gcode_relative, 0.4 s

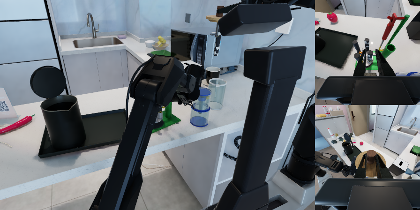R 347 -172 472, 69 70 -18, 71 -71 0, 22. L 418 18 149, 89 21 -40, 22 -98 -2, 26. Camera -278 333 533, 80 -34 -49, -39 -92 0

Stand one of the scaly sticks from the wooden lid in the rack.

T1 G91 G1 X0.0 Y0.0 Z0.0 A0.0 B0.0 C0.0 S0.0
T2 G91 G1 X15.5 Y22.2 Z2.8 A-4.1 B1.2 C-25.6 S24.9
